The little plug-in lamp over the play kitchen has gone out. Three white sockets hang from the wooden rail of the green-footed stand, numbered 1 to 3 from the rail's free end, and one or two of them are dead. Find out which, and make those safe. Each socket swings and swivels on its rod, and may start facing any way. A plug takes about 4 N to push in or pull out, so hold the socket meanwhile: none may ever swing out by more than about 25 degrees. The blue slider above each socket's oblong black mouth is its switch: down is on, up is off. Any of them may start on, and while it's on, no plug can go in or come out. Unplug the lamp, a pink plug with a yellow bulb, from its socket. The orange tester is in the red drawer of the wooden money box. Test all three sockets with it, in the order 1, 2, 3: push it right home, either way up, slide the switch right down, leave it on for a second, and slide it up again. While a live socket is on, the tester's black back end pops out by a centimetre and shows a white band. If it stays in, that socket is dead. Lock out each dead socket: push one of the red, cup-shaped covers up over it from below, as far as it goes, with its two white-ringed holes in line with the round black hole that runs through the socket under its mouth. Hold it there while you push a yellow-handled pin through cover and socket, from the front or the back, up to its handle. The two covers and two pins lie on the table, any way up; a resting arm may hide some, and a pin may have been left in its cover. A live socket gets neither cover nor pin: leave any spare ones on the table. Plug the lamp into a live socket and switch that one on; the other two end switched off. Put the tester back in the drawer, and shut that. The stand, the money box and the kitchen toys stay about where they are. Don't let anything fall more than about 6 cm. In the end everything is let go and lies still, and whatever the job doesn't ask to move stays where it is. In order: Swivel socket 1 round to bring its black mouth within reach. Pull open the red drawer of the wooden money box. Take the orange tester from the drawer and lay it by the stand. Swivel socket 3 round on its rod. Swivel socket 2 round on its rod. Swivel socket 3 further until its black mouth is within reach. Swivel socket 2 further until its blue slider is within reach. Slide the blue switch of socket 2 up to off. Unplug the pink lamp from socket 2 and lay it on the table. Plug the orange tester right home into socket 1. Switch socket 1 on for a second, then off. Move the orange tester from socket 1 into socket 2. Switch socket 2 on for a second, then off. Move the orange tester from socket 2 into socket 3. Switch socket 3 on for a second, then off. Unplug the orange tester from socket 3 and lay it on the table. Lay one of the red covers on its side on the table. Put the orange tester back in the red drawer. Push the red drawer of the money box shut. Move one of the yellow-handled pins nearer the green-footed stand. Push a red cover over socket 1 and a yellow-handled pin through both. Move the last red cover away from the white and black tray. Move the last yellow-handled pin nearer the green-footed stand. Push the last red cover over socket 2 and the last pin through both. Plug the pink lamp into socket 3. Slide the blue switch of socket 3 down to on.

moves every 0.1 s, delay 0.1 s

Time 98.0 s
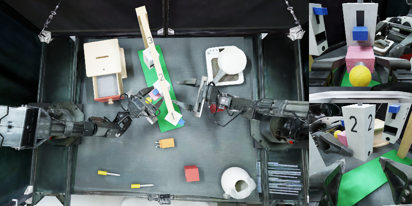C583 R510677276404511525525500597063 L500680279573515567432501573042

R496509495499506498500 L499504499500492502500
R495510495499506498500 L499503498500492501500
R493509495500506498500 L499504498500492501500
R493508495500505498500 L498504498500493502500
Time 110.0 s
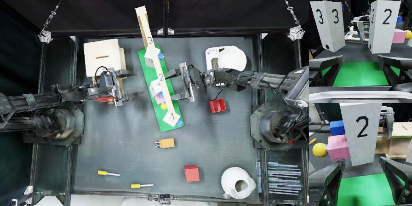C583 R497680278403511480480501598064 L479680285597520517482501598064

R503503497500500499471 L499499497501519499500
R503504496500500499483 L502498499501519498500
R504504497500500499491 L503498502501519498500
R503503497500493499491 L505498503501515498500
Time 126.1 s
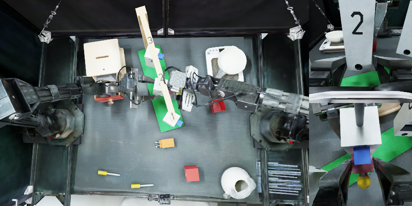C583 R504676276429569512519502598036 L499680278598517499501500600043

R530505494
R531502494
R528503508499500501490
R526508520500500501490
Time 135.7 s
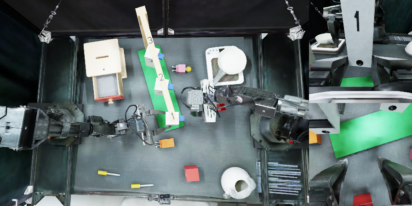C583 R525687259440580495496503600054 L508681250598512518482500598043

R498500471502497500500
R497501469
R496501460501497499500
R496501469501496499500
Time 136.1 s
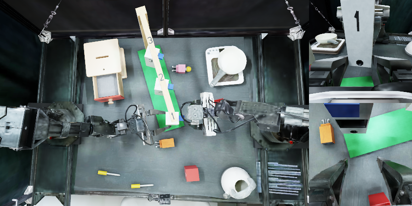C583 R525687248441581495494503600054 L508681250598512518482500598043

R494502470502496500500
R491502468
R488502460502496500500
R489502469502496500500
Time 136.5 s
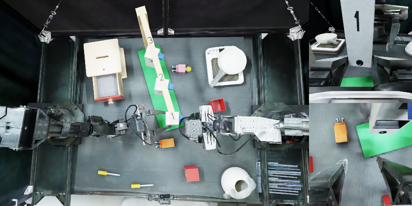C583 R524688238442581494493502600054 L508681250598512518482500598043

R480504475502496500500
R472507477501497501500
R468509475501497501500
R475505480
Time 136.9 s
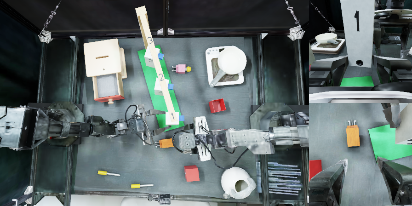C583 R518691228444582493490501599054 L508681250598512518482500598043

R478507487
R478509492
R479511494500499501500
R481508494
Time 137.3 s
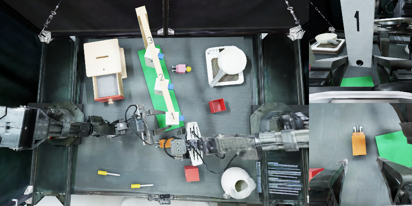C583 R513694225444583493489500599054 L508681250598512518482500598043

R483506495
R485504495
R486503496
R487503496500498502500
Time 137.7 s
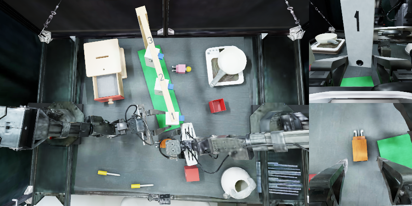C583 R510698225445583493488501599054 L508681250598512518482500598043

R487503496
R488503496
R489501496
R492500498
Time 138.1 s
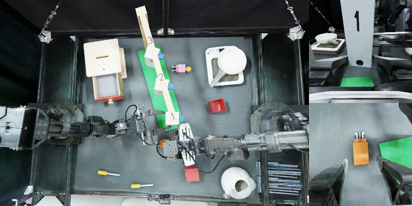C583 R508700224445583492488501599054 L508681250598512518482500598043

R491497497
R492496497
R492497497
R492496497
R492496498
R492496498
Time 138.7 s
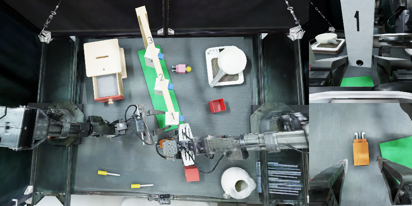C583 R508700224445583492488501599054 L508681250598512518482500598043

R492496498
R493497498
R493497498
R493497498
R493497498
R493497498
R493497498
R493497498
R493497498
R493497498
R493497498
R500504497 L499500502
R507511496501497502500 L498500504
R508519496501496501500 L497500504
R507525497 L495500506
R500526498 L496500506
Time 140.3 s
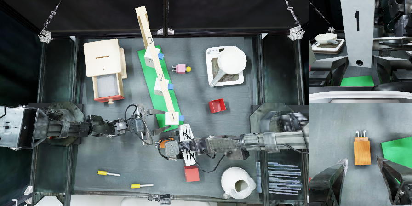C583 R509704223443582491486501599054 L507681250598512517483499599043

R495525499 L497500506
R489519498 L499500505
R485512498 L499500505
R480505497 L499500505
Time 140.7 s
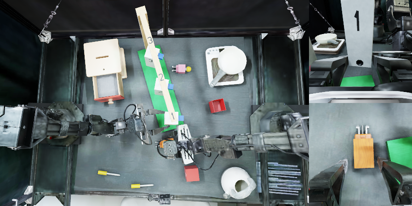C583 R507712223445583491485500599054 L507681250598512516484499599043

R479504497 L499500505
R486502498 L499500505
R493500499 L499500505
R496499500500500501472 L499500504
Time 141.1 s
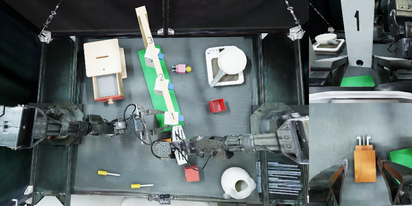C583 R502713222444583491485501599054 L507681250598512516484499599043

R497499500500500501472 L499501504
R497499500500500501483 L499500504
R497499500500500501491 L499500504
R498499500500500501491 L500500504
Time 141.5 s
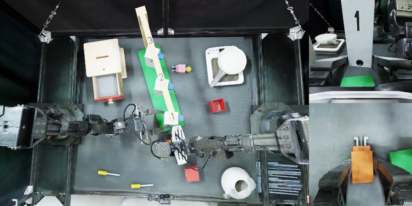C583 R502713222444582491485500599036 L507681250598512516484499599043

R498499499500500500491 L500500503
R503496501 L500500503
R508494501 L500500502
R522491504 L500500502
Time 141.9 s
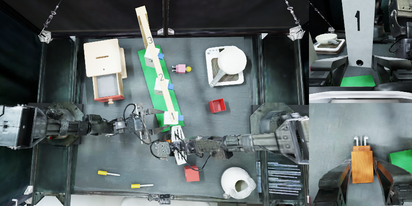C583 R502712222444582491485500599036 L507681251598512516483499599043

R536490506
R530492504
R526486508500501501490
R528479512500502501490
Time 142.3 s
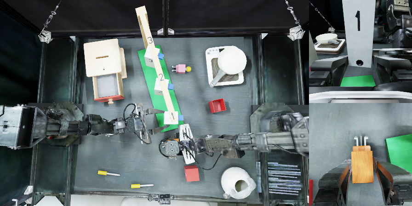C583 R511709224444582491485500599036 L506681251598512517483499599043

R528477513500503501490
R525477518500504500490
R524475522500504499490
R522476523500504499490
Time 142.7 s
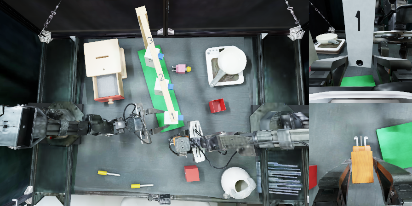C583 R518699229442581493488500599036 L506681251598512517483499599043

R522476523499505500490 L501500500
R522476524500505500490 L502500499
R521478522500505499490 L502500498
R520478522500504499490 L503500497
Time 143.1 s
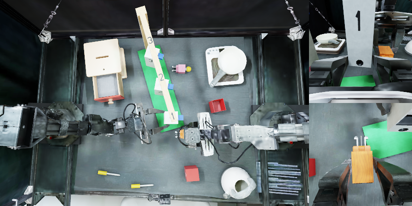C583 R523690236440580496493500600036 L506681251598512517483500599043

R519480521500504499490 L503500497
R517483519500504499490 L504500496
R515488515500503498490 L504501496
R508491511 L504501496
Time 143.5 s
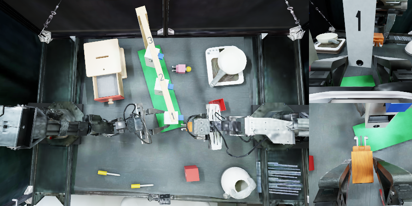C583 R529681243440580499498500600036 L507681251598512517482500598043

R502493510500501499490 L504500495
R497492509 L504500495
R495492507500501500490 L504500494
R496493506 L504500494
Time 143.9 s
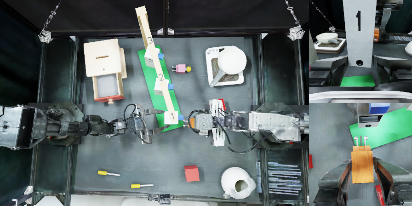C583 R529679246440580499499501600036 L507681251598512518482501598043

R496494505500501500490 L505500495
R497495506 L505500495
R497495506 L505500494
R497497505 L503500494
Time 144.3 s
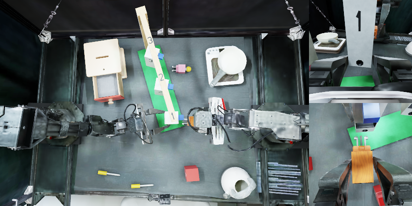C583 R528676247440580500500501600036 L507681251598512518481501598043

R498499502 L502501493
L502500493
R499502501 L501500494
R499502501 L501500494
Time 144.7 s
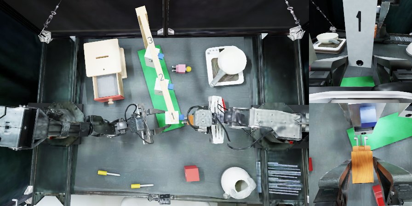C583 R528675248440580500500501600036 L508681251597512519481501598043

R499502501 L501500495
L500500495
L500500495
L500500496
L500500496
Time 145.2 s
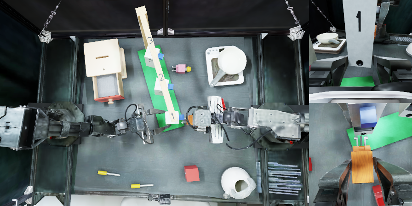C583 R528676248440580500500501600036 L508681251598512519481501598043

L500500497
L500500498
L500500498
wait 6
R496500504499497500490
R492502508498493500490
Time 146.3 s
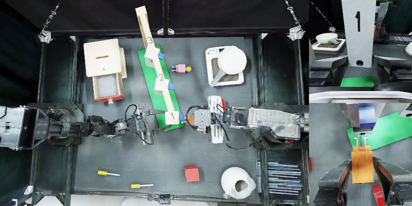C583 R527676248440580499499500600036 L508681250598512518482500598043

R493501507497495500490
R496500503
R492499498
R487499496
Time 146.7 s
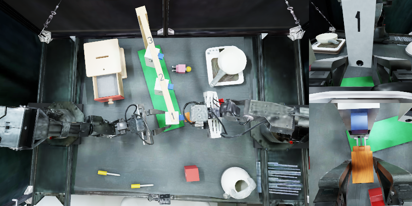C583 R525676251440580494494503600036 L508681250598512518482500598043

R485499497
R489499495
R491498496
R492498496
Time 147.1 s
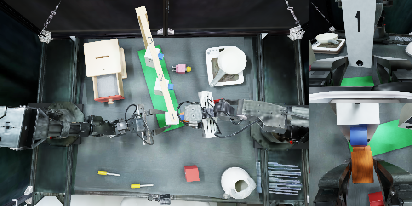C583 R521676251440580494494503600036 L508681250598512518482501598043

R491498496
R492498497
R492499497
R492499497
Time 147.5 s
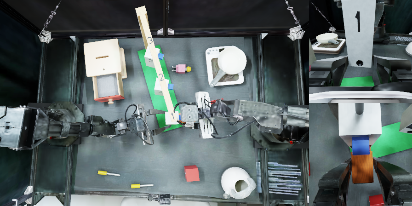C583 R518676250440580494494503600036 L508681250598512518482500598043

R493499497
R495498498
R496499498
R496498498
